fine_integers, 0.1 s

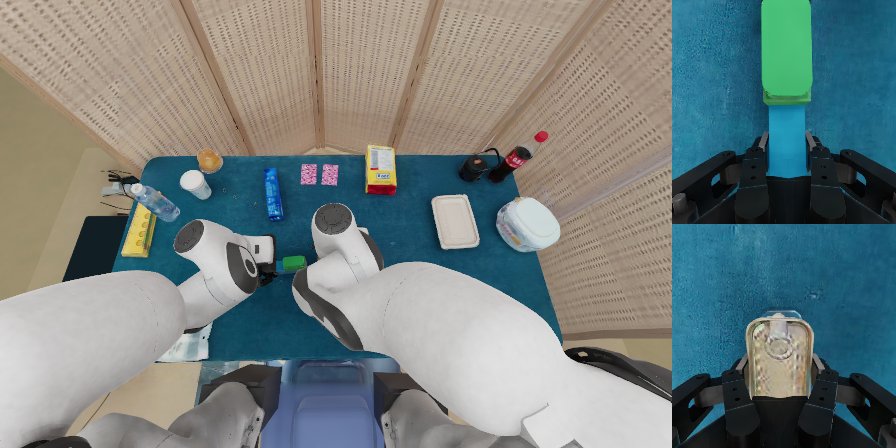R 405 -14 83, 0 0 -100, -99 -14 0, 52. L 382 167 71, 4 -27 -96, -99 -13 0, 29. Camera 218 -21 853, 37 1 -93, 4 -100 1
40489,-1371,8304,23725,-20529,-24,5211,38194,16654,7069,22148,-19331,3106,2908

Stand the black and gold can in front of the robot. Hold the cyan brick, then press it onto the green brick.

40991,-1163,6862,23743,-20562,-42,1205,38194,16654,7069,22174,-19317,3119,2
